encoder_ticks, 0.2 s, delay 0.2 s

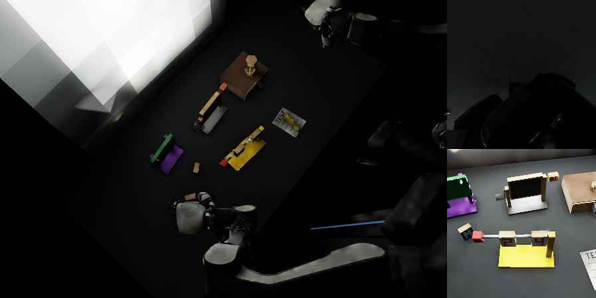R joints 3 -40 46 -61 -66 -13, 412 -369 191, 10 19 -98, 88 -47 0, 54, tips -47 -112 68, -47 -33 74, -30 -74 2, -42 -74 -12, -52 -71 -29. L joints 73 -60 50 85 84 -114, 397 297 30, 53 -35 -77, 55 83 0, 41, tips 10 -102 79, 11 -36 80, 18 -73 14, 36 -72 6, 55 -70 -2. Camera 239 317 1011, 19 -21 -96, -76 -65 0
2077,1594,2569,1356,1295,1904,54,-47,-112,68,-47,-33,74,-30,-74,2,-42,-74,-12,-52,-71,-29,2874,1363,2617,3015,3005,748,41,10,-102,79,11,-36,80,18,-73,14,36,-72,6,55,-70,-2

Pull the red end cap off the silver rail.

2077,1594,2569,1356,1295,1904,60,-47,-111,68,-47,-33,74,-30,-74,2,-42,-74,-12,-52,-71,-29,2777,1558,2493,2982,2883,893,48,10,-102,79,11,-36,80,18,-73,14,36,-72,6,55,-70,-2
